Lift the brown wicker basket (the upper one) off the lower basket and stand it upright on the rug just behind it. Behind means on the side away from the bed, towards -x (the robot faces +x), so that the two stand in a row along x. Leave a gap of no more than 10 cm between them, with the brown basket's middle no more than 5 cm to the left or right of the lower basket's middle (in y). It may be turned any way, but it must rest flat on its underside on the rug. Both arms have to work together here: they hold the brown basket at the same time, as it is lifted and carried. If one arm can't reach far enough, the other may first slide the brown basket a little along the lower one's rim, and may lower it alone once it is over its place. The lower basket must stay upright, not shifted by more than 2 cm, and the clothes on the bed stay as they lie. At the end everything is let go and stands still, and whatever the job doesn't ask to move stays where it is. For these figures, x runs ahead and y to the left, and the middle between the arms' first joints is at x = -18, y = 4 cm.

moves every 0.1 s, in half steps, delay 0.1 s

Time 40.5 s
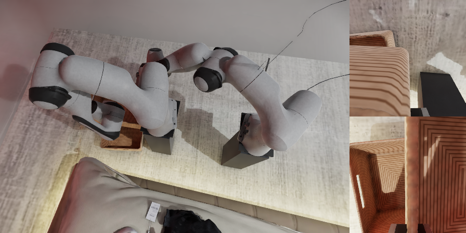C569 R408796351512599509518489598004e401644338 L462796398486588454598507482003e540675362

R506456586495520497496 L539456542498520500497
R504460588495520497496 L538460545498520500497
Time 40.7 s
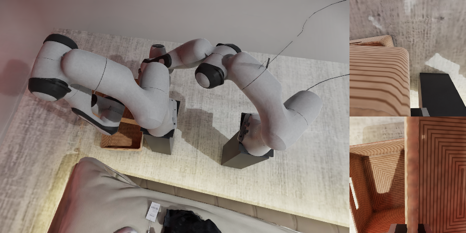C569 R408794357513599509523489597004e402641343 L465794402484588455597506477003e541673364

R503464593495520497496 L536464545498520502497
R502466591495520497496 L534466545498520502497
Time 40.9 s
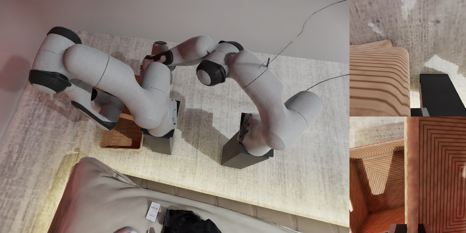C569 R408792364513599508527489596004e404639348 L467792406482588455596506473003e543671365

R503470595497520496496 L532470548498522502497
R502474599498520498496 L532474550498522502497
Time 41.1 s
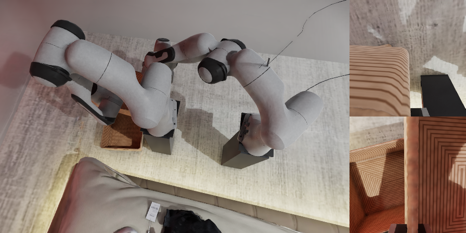C569 R409790370514599508532488594005e406637352 L469790410480588456595506469003e544670367

R501476595498520498496 L530476548498520502497
R501478597498520498496 L528478548498520502497
